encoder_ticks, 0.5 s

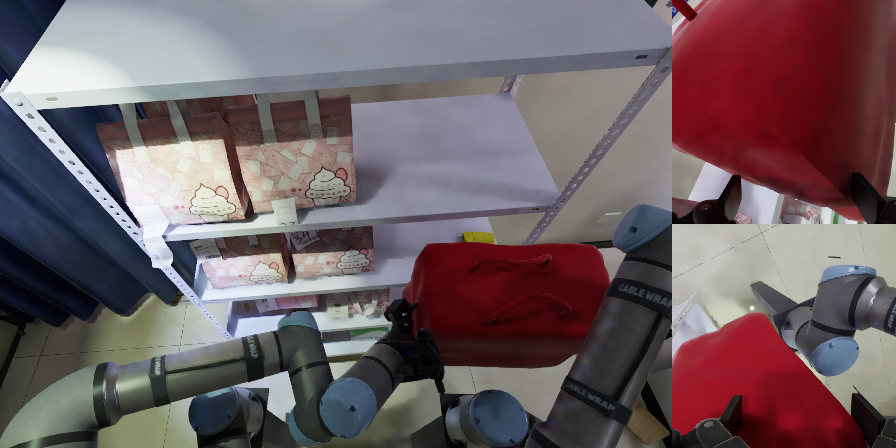R joints -121 -68 -89 -132 103 79, 140 -501 1384, -16 36 -92, -90 32 28, 88. L joints -160 -72 -123 -26 115 22, 151 -146 1340, 63 -51 -59, -78 -34 -53, 88. Camera -114 -5 2126, 55 5 -83, 3 -100 -4
671,1278,1034,542,3219,2944,88,224,1226,653,1756,3354,2293,88

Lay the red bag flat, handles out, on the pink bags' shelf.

675,1278,1070,506,3232,2938,88,218,1246,672,1729,3361,2302,88
